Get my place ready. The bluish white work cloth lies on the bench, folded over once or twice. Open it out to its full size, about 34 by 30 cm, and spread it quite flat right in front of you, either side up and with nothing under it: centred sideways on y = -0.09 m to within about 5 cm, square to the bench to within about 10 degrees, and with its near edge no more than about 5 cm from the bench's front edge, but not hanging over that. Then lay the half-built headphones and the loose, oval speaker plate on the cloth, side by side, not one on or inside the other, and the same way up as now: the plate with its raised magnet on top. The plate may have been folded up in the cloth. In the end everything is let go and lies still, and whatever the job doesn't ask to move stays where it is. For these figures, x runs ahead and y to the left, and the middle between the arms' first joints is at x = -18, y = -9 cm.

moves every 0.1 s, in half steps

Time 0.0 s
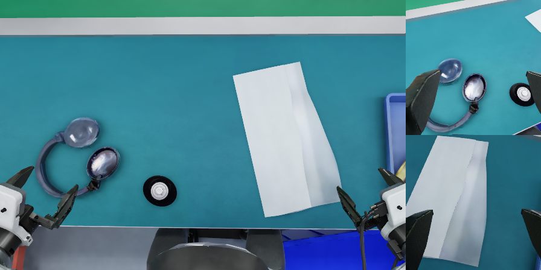C583 R569670247468559574593502538082e556654180 L433651249534557575592493462082e434650188

R490512513496504498493 L516518496495510507500
R479526527492508497493 L531536492488520514500
R459546547485514494484 L557564487479538527493
R447560559479516492487 L569580486474548535493
R434574570475520491478 L581592484473554540491e483462476
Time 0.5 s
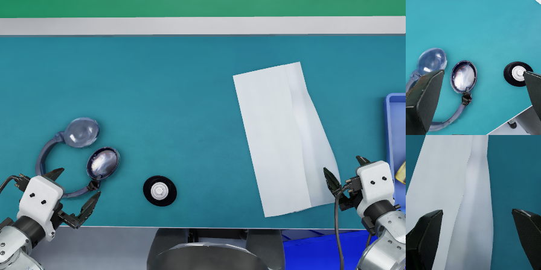C583 R562678256476566571595503530060e555657187 L443663247539572557583500444075e434648186

R430582573471522489484 L583594484473556540494e444408491
R435584564471522489480 L592594481470560536492
R444586551469520490487 L600594480469558528494
R464582535479512490493 L596596474469552528492
R481576524489504493500 L586600465466548532494
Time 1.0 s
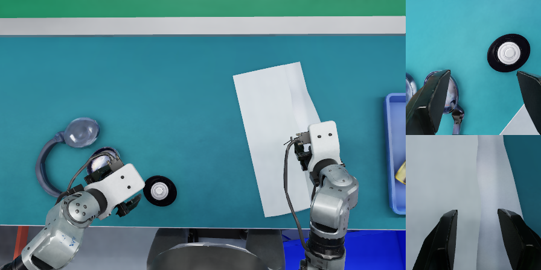C583 R550696269490579560599501515036e548663203 L462682247533590528549509413062e422634201

R492562517 L563606454463538529495
R492548519 L541612441463530527500e535552592
R496524515 L510600448472516519500e523528540
R493506511 L503574475489508511500
R493494511 L501542490
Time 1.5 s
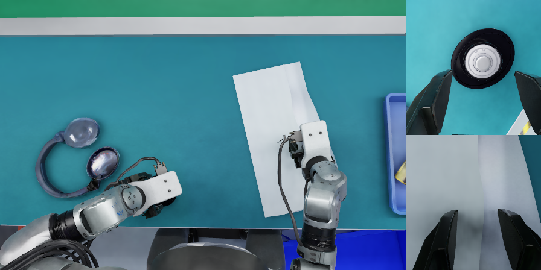C583 R550704270491580559599499515036e545663203 L470701240523597506534497406059e427643218

R493494509 L504516502
R493494509 L500502504
R493492509 L503498506
R495494507 L501498508
R495496505 L501498506
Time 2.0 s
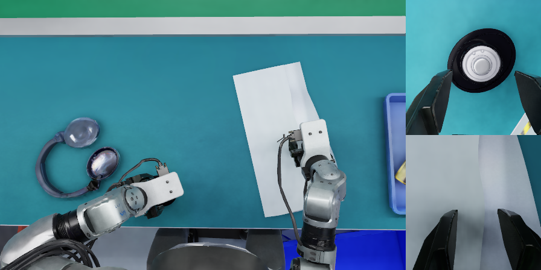C583 R550704271491580560599500516036e545663203 L470702239523597506534498406059e427644218

R496498502 L501498506
R496498502 L500498504
hold
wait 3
R502502500 L500502500
L502506500
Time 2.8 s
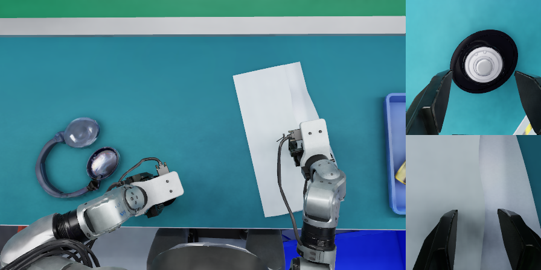C583 R550703272491579560599499516036e545663204 L470702240523597507533499406059e427644218

R502504500 L502508500
R502506498 L500510498
R502508496 L502510500
R502506496 L502508500
R502508496 L502510498
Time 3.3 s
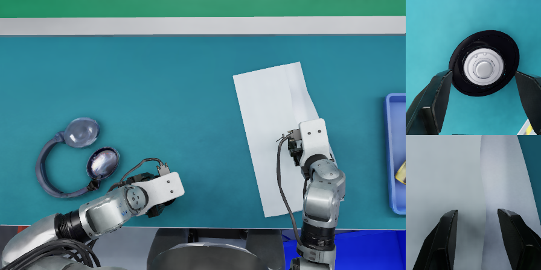C583 R550704272490579561599499517036e545663203 L470703240523597507533499406059e427645218

R503508496 L502508498
R503510496 L502510498e499496506
R503510496 L502510498e499496506
R505508495 L501512494
R505508495 L501510492
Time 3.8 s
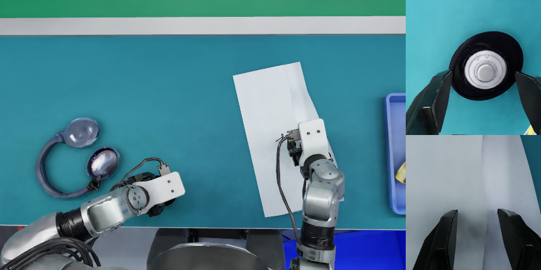C583 R549705272490579560599499517036e545663203 L470705240523597508533500406059e427644219

R505508495 L502508496
R505508493 L500510498
R505508493 L502510498
R503508496 L500510498
R500500500500500500500 L500500500
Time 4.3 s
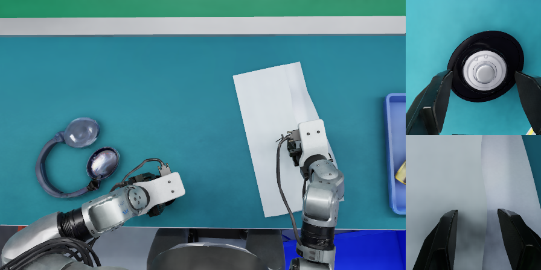C583 R550705272490579560599499517036e545663203 L470706240522597507533500405058e427644219

L500500500500500500500
L500498498
hold
L498496498
L498498498
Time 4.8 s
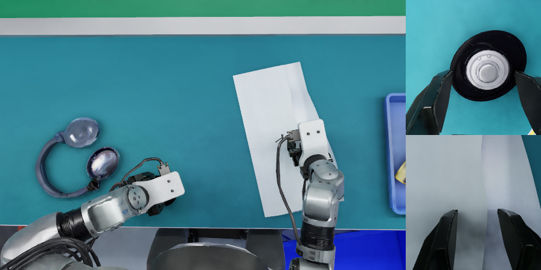C583 R550705272490579561599499517036e545663203 L470706241522597508533501405058e427644219

L499498494
L499500494
L499500494
L499502494
L499502494
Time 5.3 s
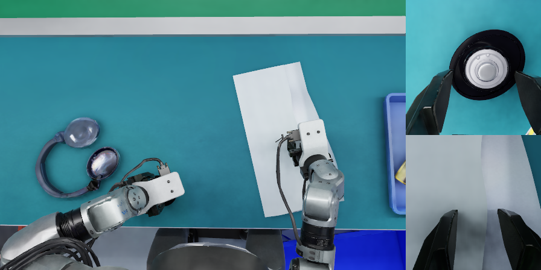C583 R550705272490579561599499517036e545663203 L470705240522597508533500406058e427644219

hold
hold
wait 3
R500504500 L502500502
R500506500
R502510500 L504500502498498498500
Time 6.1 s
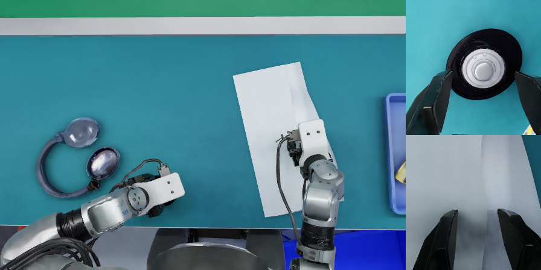C583 R550706272490579561599499517036e545663203 L470706240522597507533499406058e427644219

R502512498498502500500 L504500503
R502512498 L504500503
R502508496
R500500500500500500500 L500500500
hold
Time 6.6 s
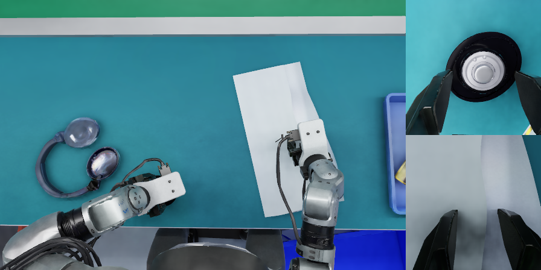C583 R550706272490579561598499517036e545663203 L471706240523597507534499406058e428645219

hold
hold
R500502500500500500464 L500500500500500500460
R500502500500500500464 L500500500500500500460
R500502500500500500479 L500500500500500500460
R500502500500500500492 L500500500500500500460
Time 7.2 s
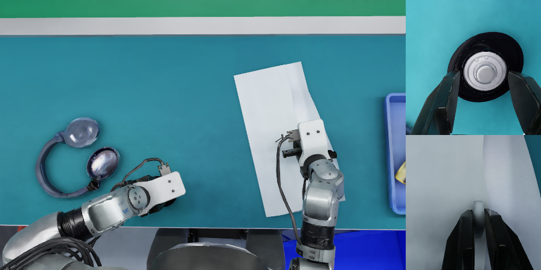C583 R550706272490579561598499517009e545663203 L471706240523597507534499406044e427644219

R500500500500500500492 L500500500500500500460
R500500500500500500492 L500500500500500500460
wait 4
R494474499 L496474500
R488448497498502500492 L490450499
R477422497498496500492 L470426500500504500490
R468412498498490502492 L452416504500508498490
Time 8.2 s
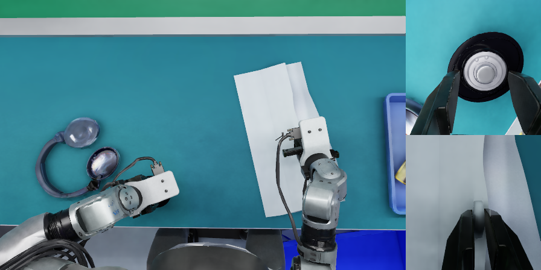C583 R548697272490579560598499518009e546663205 L466697240521598506534499406044e425637218

R456418501498480500492 L429432509500514498490
R442428501498470502492 L431448512501520492490
R437444497498464500492 L424460525505522493490
R431452496498462502492 L434460536509524489490
R435460498500462498492 L451470532509520489490
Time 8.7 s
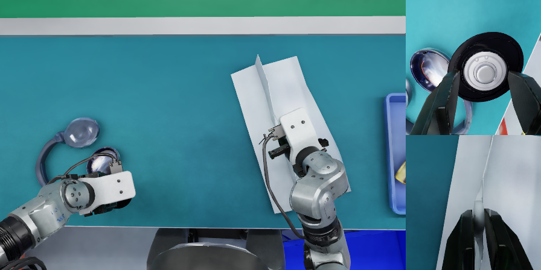C583 R534683272473579555591502542009e551660214 L448686242522598502521498402044e424606216

R443466499502462496492 L460480519505512491490
R442476491500458496492 L477492507502506496490
R440478489500458498492 L482496504
R442482487502456500492 L492500501
R446484486502456500492 L492500503e495508491
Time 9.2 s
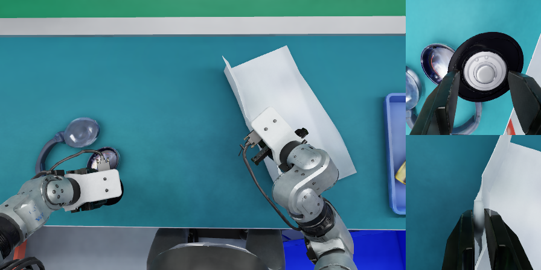C583 R522678270458579544573501568009e552658221 L445685243526597503517499401044e425602216

R448488486502454500492 L492500503e493508489
R450488484502456500492 L490502497
R458492485500462500492e515484520 L491504491
R464492488500466500492e517482522
R475494491500478502492 L501498506
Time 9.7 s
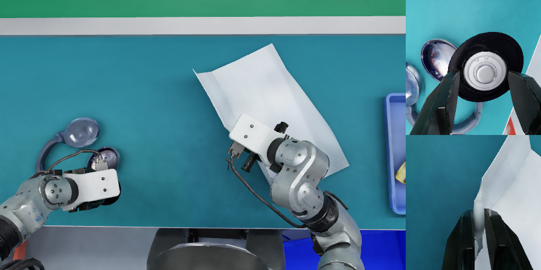C583 R513677267448580530550501586009e554656224 L443685243524597503517498401044e425602215

R485494496500490504492 L502498504
R496494502
R498494504
R500494504
R500494504
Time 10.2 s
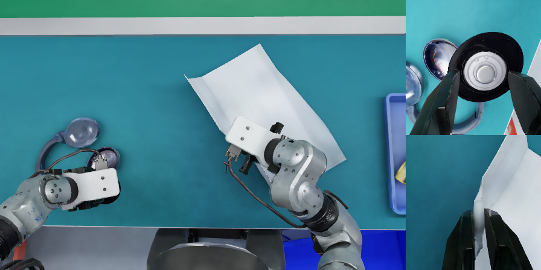C583 R512677266446580528548501588009e554656224 L443685244524597503517499401044e425603215

R500494504
R500496504
R500496502
hold
hold
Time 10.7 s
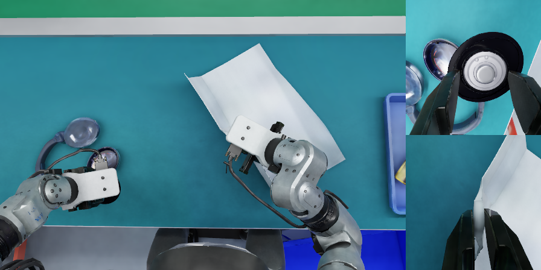C583 R512676266446579529548501588009e554656224 L443685244524597503517499401044e425603215

hold
hold
R494500497500488500492
R485502492500476500492
R480502486500464498492
R478504485500460498492
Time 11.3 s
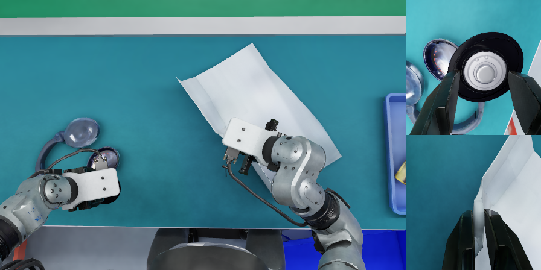C583 R509676266443579522536500593009e555655225 L443685244524597503517499401044e425603215

R478504483500458500492e520480516
R476504481498458500492e522476517
R477504479496460500492
R475504479496460502492
R481506480498462500492
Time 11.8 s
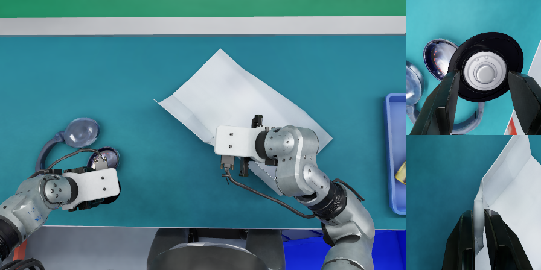C583 R505676263439579505507499600009e558651229 L443685244524597503517499401044e425603215

R484504482498460500492e513474523
R486504482498460500492e515470524
R486504482496462500492
R483504478496464502492
R488504481496464500492
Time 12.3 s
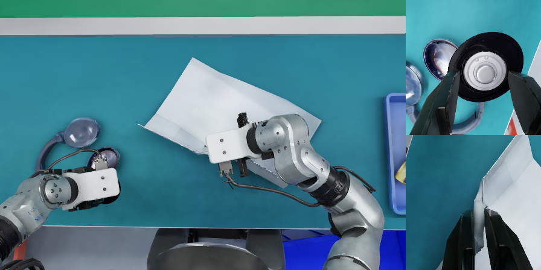C583 R502676259440579487479499598009e559646233 L443685244524597503517499401044e425603215

R490504483498464500492e503474524
R490502485498466500492e503468526
R492504481496468500492
R492504483494472503492
R497502490496484502492
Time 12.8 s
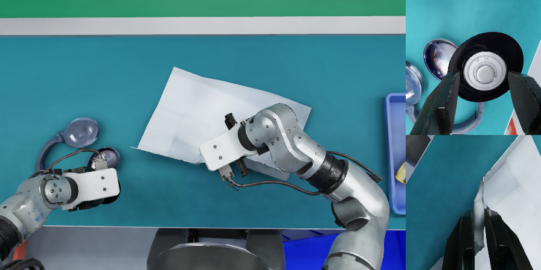C583 R501677257445579474456500590009e559642237 L443685244524597503517499401044e425603215

R497500494498492502492e501490506
Re503490506
hold
hold
hold
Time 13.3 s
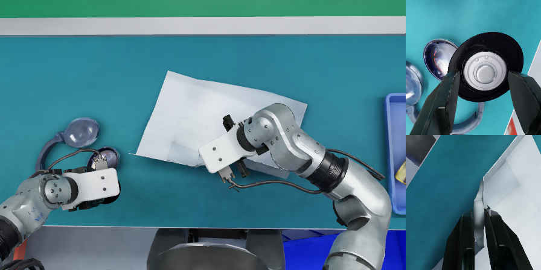C583 R500677256446579471454500589009e559641238 L443685244524597503517499401044e425603215

hold
hold
hold
hold
R507506477500510500492
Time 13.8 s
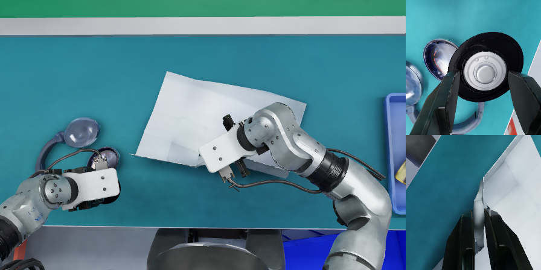C583 R501677256445579472455500589009e560641237 L443685244524597503517499401044e425603215

R515510454500520500492
R518516431500526500492
R515520428502528500492
R513530428502528500492
R514536432502528500492
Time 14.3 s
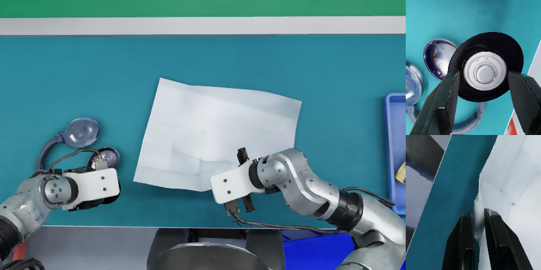C583 R504682241440578482474502596009e568645224 L443685244524597503517499401044e425603215

R514544436502526498492
R513552438502524498492
R510556446504524498492
R506558451502522498492
R501556460502516500492
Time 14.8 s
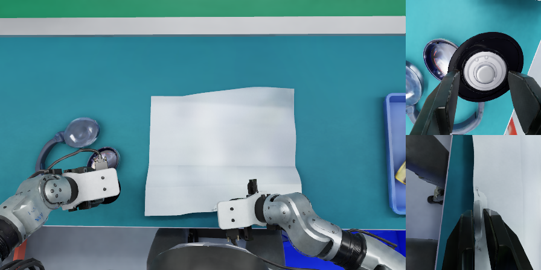C583 R507693230439579495493501600009e571649209 L443685244524597503517499401044e425603215

R500558466502514500492
R499556472500512500492
R497552472498508500492
R497534478
R497518478
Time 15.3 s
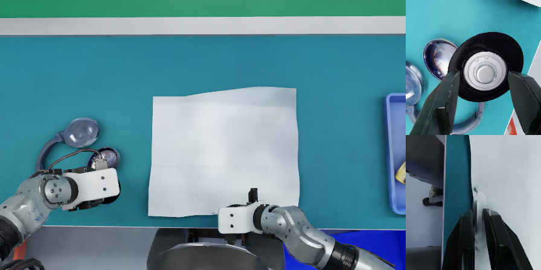C583 R507703228439579502502499600009e570650203 L443685244524597503517499401044e425603215

R498506480
R496502480
R496502480
R498502480
R496502484
